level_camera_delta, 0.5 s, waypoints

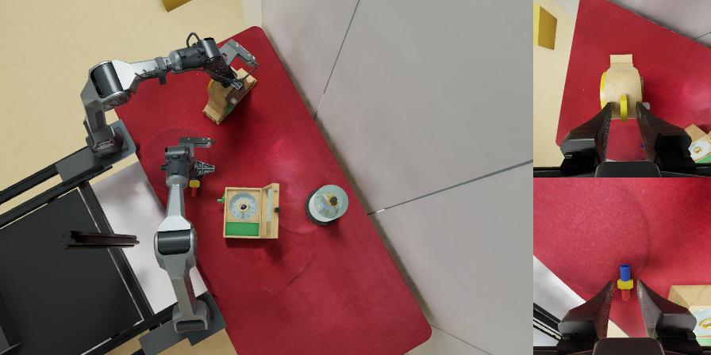R -243 1336 232, -1 100 -2, 100 1 -3, 36. L -130 1226 513, 10 99 12, 76 0 -65, 38. Camera 1397, 0 99 16, 100 0 0

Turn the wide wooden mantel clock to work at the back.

R500500500500500500501 L499501500500500500462
